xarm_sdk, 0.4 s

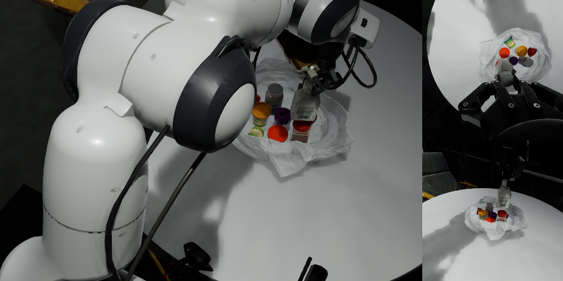R 626 -78 250, -2 2 -100, 63 77 1, 32. Camera -90 -233 1101, 48 27 -83, 48 -87 0
arm.set_servo_cartesian([625.8, -78.1, 249.7, 179.7, -1.9, 140.6])
arm.set_gripper_position(313)

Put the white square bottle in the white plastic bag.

arm.set_servo_cartesian([721.3, -28.9, 225.6, 180.6, -1.1, 140.7])
arm.set_gripper_position(63)
